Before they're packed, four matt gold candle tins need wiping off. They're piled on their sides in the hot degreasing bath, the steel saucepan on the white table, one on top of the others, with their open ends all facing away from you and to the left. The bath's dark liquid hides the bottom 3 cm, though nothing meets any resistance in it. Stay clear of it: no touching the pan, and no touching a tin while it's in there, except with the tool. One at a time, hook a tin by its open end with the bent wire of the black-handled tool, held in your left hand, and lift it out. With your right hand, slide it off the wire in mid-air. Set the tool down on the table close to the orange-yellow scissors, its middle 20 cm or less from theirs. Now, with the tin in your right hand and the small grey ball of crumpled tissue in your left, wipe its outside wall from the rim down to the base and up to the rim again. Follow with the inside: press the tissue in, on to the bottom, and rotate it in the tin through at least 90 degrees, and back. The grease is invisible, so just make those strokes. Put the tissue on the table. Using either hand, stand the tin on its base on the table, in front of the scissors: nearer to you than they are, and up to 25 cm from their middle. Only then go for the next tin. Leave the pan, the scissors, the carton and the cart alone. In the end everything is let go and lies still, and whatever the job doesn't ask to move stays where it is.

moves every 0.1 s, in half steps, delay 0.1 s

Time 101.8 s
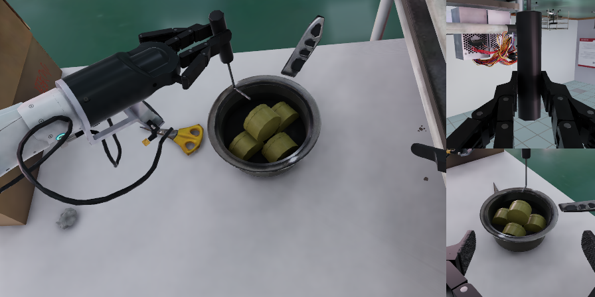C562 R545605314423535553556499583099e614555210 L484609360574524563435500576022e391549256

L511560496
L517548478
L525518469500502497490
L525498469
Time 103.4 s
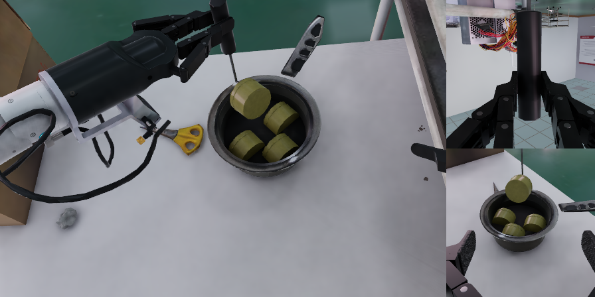C562 R545605314423535553556499583099e614555210 L484597357572524565433499574022e383541250

L408524588483468509490
L405538586477466510490
L407550580473466509490
L413570562464464510490
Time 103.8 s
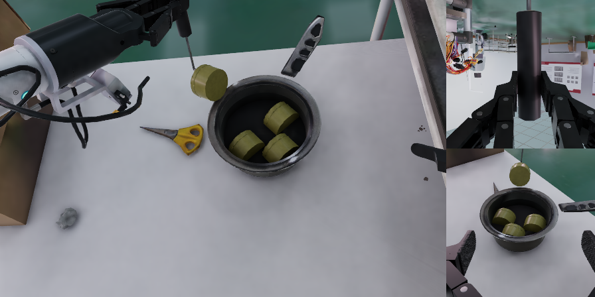C562 R545605314423535553556499583099e614555210 L465603374553538575418503557022e383537254

L416580551460460512490
R488504503507496495500 L424576522456458511490
R475508506512492491500 L433568501454458507490
R443518511526484483500 L440554473453456504490
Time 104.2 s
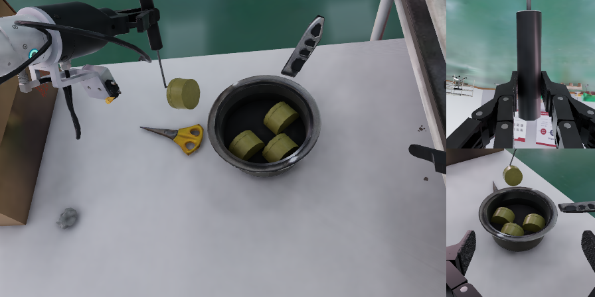C562 R545605315423535553555497583099e614556210 L449617383531560574406509532022e387532263

R420526518540478475500 L443544456455454503490
R402530518544474473500 L454532439458454498490
R400530521546474470500 L457524431461450492490
R398528519548474471500 L461518424463448489490
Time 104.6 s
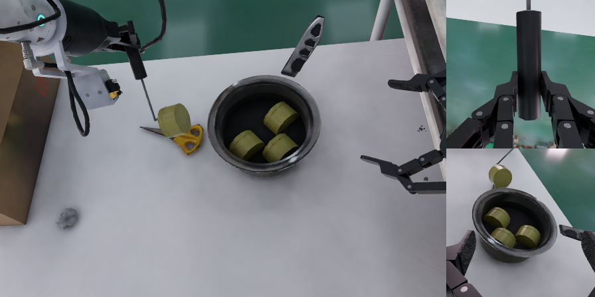C562 R529611318421536550537463585099e607564214 L436627372506584554401514491022e396526274

R398526517548476471500 L465512419467448487490
R400524513548476471500 L470506418471448482490
R400522511549476473500 L470504418473446479490
R404522509551476474500 L472502419476446476490
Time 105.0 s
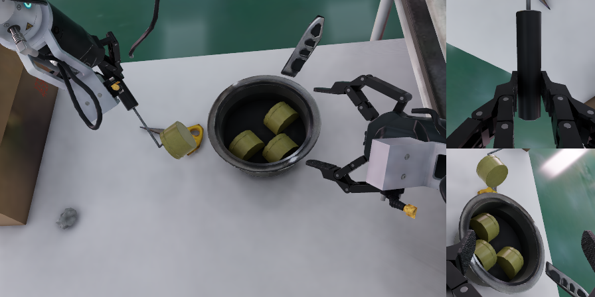C562 R511617320420536548514433573099e599572218 L430629358500593536412517456022e399522277

R403520508551478474500 L472502419477446474490
R404518503550480475500 L473498421479446471490
R404516496551480477500 L476498423481446470490
R408516491551480477500 L475500422482446468490
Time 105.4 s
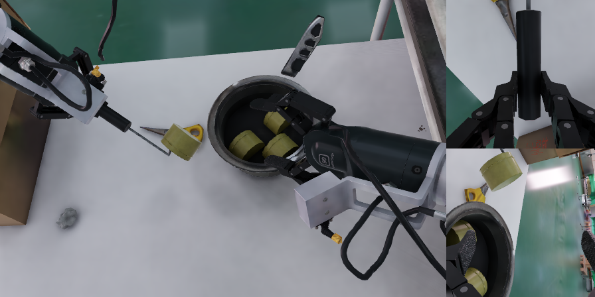C562 R490622322419534549484408537099e586580219 L424629340508597521444522420022e393521272

R409514490551482477500 L478498424482446468490
R415512489549486480500 L478496427483448469490
R417510486548486481500 L482496432485450470490
R441506487533490487500e471510492 L485498450490462480490
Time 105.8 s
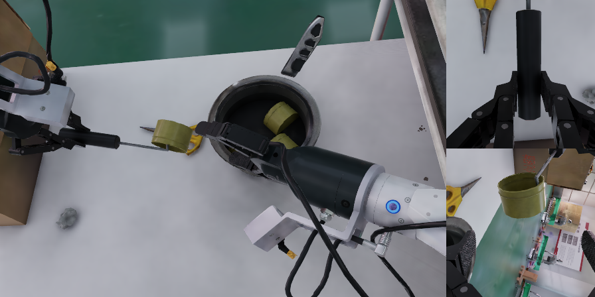C562 R473625320419529550465407496099e574586217 L421629325523596515483519403022e383521260

R461502492519496495500e491502498 L492498468494476485490
R487500500510500497500 L500498487498490493490
L498500496
hold
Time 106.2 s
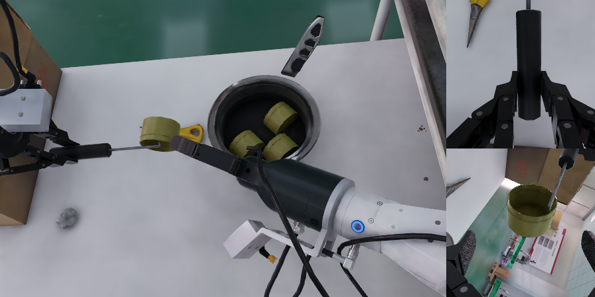C562 R466626318418526552461410483099e570587216 L419628319529594515499516401022e378521253

hold
hold
R489502504499504502500
R479506511499510504500
R456506517499518507500
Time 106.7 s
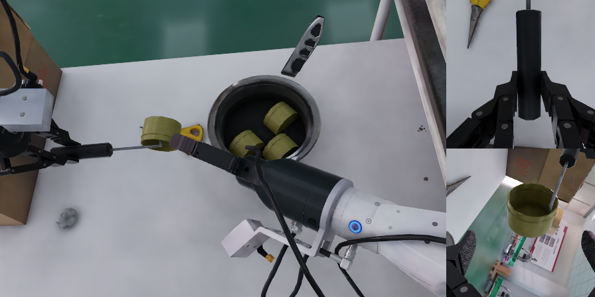C562 R466626319419526553461410484099e570587216 L420628319529594515499516401022e378521253

R445508525497522510500e434512477
R443506527498516509500e450508502
R455508531498510506500
R468504531
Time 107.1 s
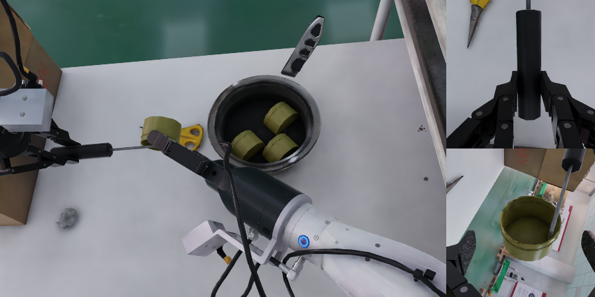C562 R456629324425522562463408489099e559589213 L419628319529594515500516401022e378521253

R475500529
R486498517
R497496510
R499496504
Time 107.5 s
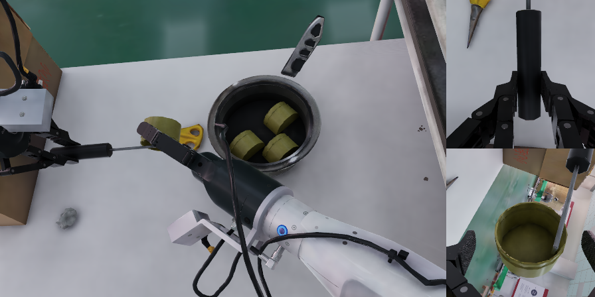C562 R452629327426522563464407490099e558589218 L419628319529595515500516401022e378521253

R499496502
R499496502
hold
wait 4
R499500504500498500460
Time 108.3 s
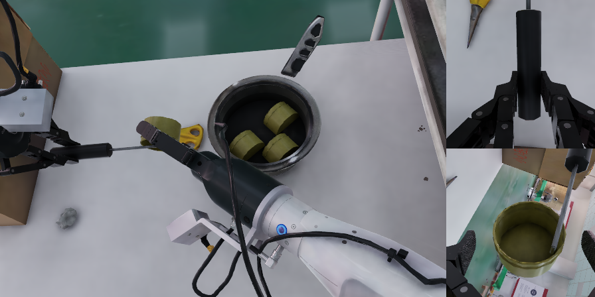C562 R452629328426522563464407490099e558589219 L419628319529595515500516401022e378521253

R498502506497498500460
R500502503497500500464
R503502500500500500483
R501502498501500498492
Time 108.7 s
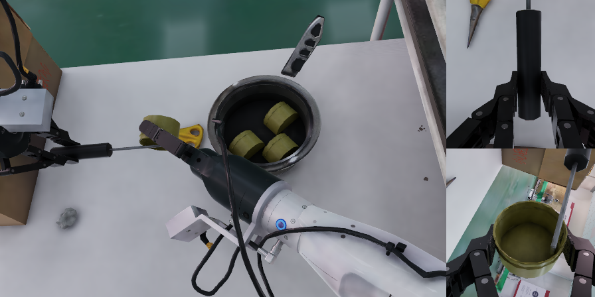C562 R451629329425522563465407490062e559589221 L419628319529594515500516401022e378521253

R500504497500500500492
R498500509500502500492
R499496524500506500490
R501488544500508500490
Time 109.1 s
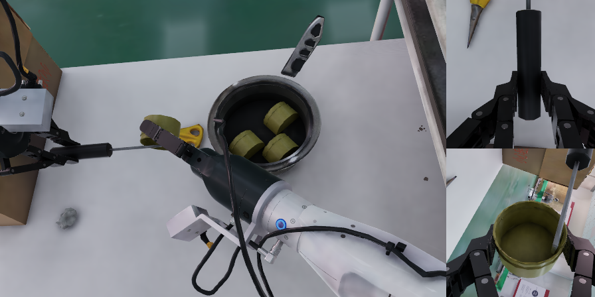C562 R451629330426522563464407491062e558589221 L419628319529595515500516401022e378521253

R502484552499510502490
R508488552498508503490
R511494544493506505490
R533508526480496512490
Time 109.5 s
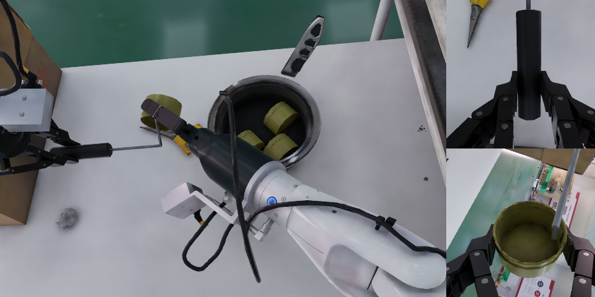C562 R452627337429522567465407494062e559588227 L419628319529595515500516401022e378521253

R551516507468488521490
R583528494456484521490 L498514499498496499490
R586524478447482522490 L498530496496490499490
R589516468444484517490 L498570486488476499490
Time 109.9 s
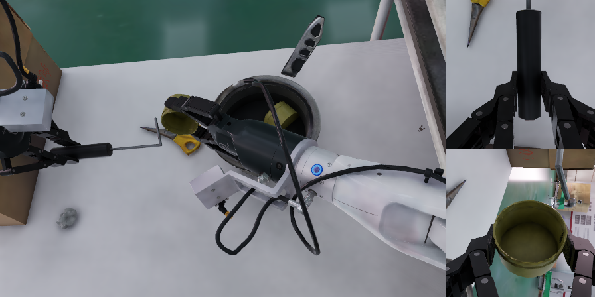C562 R461631337420528553481404521062e572579241 L419630319529594515502515401022e379522253

R583512459440488512490 L499600482483468499490
R574506448439490503490 L495622473482464501490
R573506446438492497490 L499626476484460500490
R567506441439496490490 L497616475487466500490
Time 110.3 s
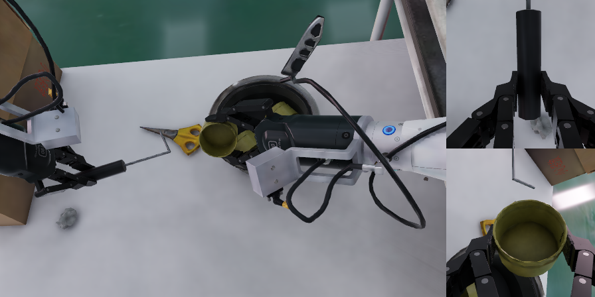C562 R475634328414539533486419557062e585566253 L418646316527596512523506403022e381528255

R564512438438502485490 L499604479490470500490
R559514437442506480490 L501578488494482501490
R558522439443508476490 L503558492497494500490
R554530441445512472490 L503540500
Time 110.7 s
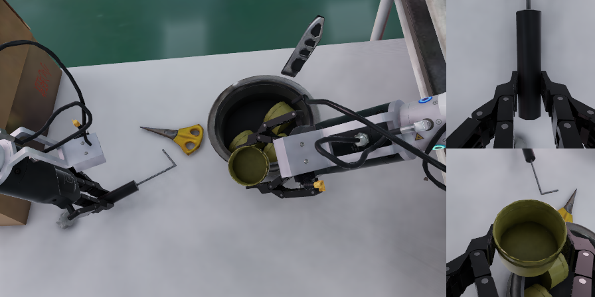C562 R488639313420559509483463591062e592548263 L418668312524597511543499410022e385538256

R549538444451516469490 L504532498
R541544448456518468490 L507516501
R538546458462520468490 L506506499
R524534473476514476490 L506502499
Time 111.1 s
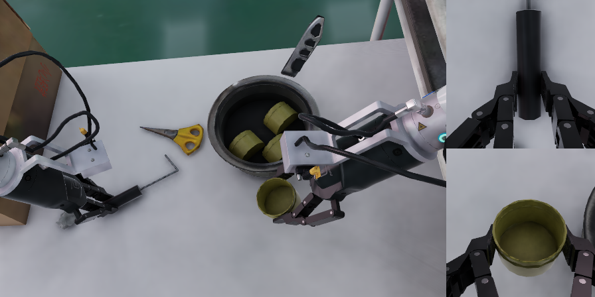C562 R499648301435576494494503600062e590537271 L417673312524597511544499410022e387542257

R511520483487506485490 L506502499
R505508494493502492490 L506502499
L506502499
hold
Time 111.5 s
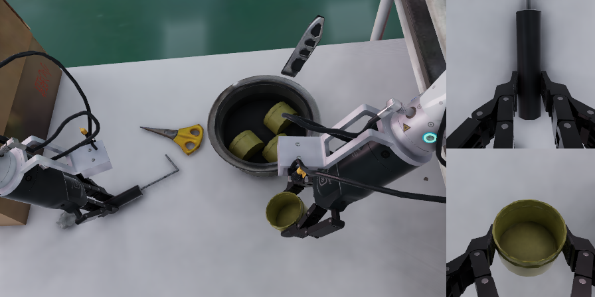C562 R502652298442581489500514599062e586534274 L418673312524597511544499410022e387542257

hold
hold
L500490500500500500539
L500482500500500500539
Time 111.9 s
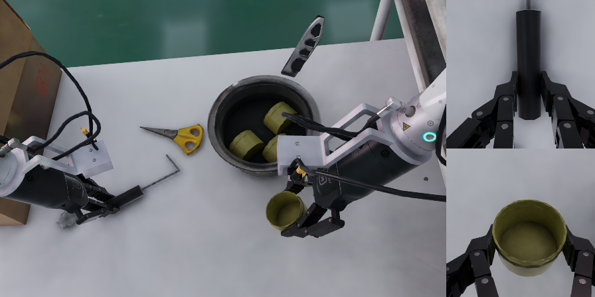C562 R502652298443581489500514599062e585534274 L418673312524596511544499410026e387541257

L492468501503498500530
L486458499504496498511
L468468498513482490500
L457484497519468482500
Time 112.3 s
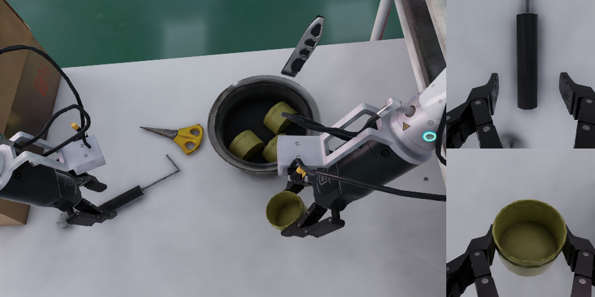C562 R502652298443581489500513599062e585534274 L418667312527595515547500412060e383538252

L428494482523452480500
L421486487527440478500
L412486479524434483500
L413490475518432486500
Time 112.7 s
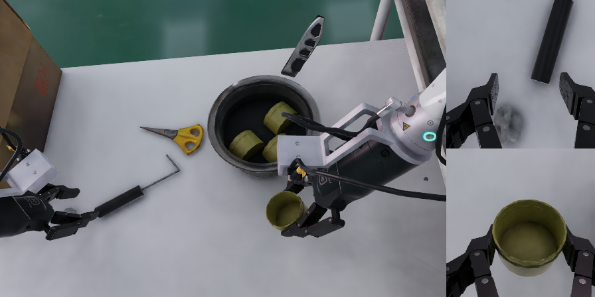C562 R502652298443581489500513599062e585534274 L406665310531586541574505433060e374535230

L440496479512450491500
L458500482507466495500
L486500492502484497500
L498500496
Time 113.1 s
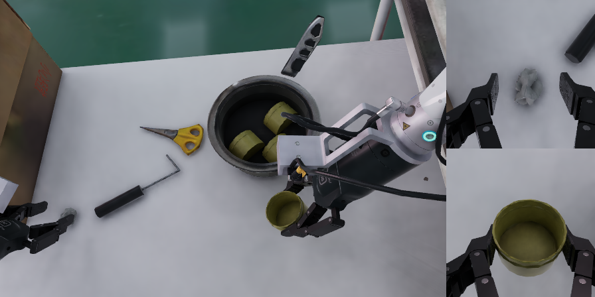C562 R502652298443581489500513599062e585534274 L396664307521581555591505459060e372534216

hold
hold
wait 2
L497512495501502498494
L495524493503500500494
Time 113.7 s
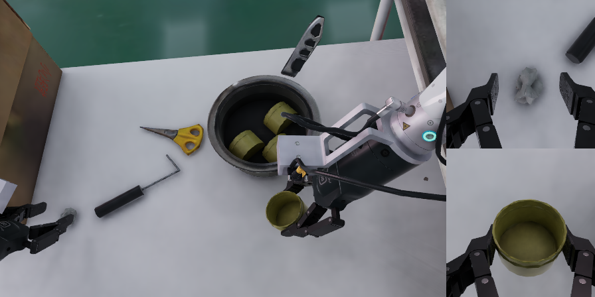C562 R502652298443581489500513599062e585534274 L395664307520580556592505460060e373535215

L496536492501498498489
L501538493501500498489
L499528502503500500489
L503520502501500498489
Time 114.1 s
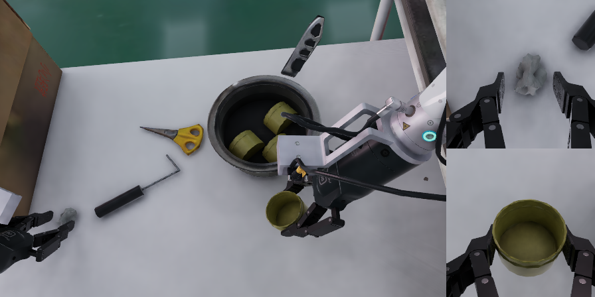C562 R502652298443581489500513599062e585534274 L394671305520580557592505461046e375542212

L502508504500500500489
L500502503500500500489
L503500502500502500489
L500500503502502501489
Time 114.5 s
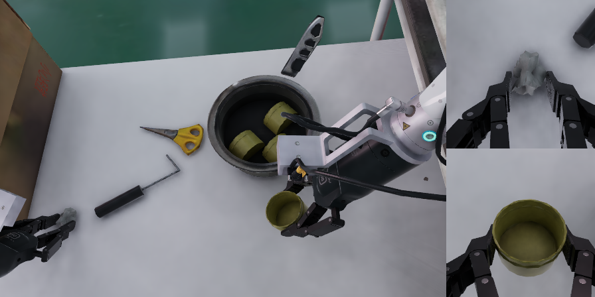C562 R502652298443581489500513599062e585534274 L394673305520580557592504461032e377544212

L502500501502502501489
L500500500500500500489
L502486501500500500490
L502474501500500500494
